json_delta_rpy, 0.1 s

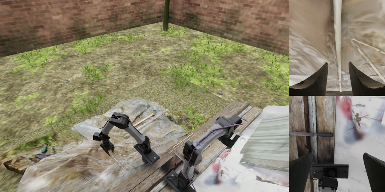R 275 -229 413, 45 0 -90, 0 -100 0, 87. L -213 434 16, 0 -1 -100, 100 3 0, 37. Camera -523 -376 1310, 52 59 -62, 75 -66 0

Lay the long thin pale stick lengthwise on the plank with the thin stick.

{"left": {"position": {"x": -0.4, "y": 0.4, "z": -2.3}, "rotation": {"roll": -0.1, "pitch": 0.3, "yaw": 0.0}, "grip": 0.44}}
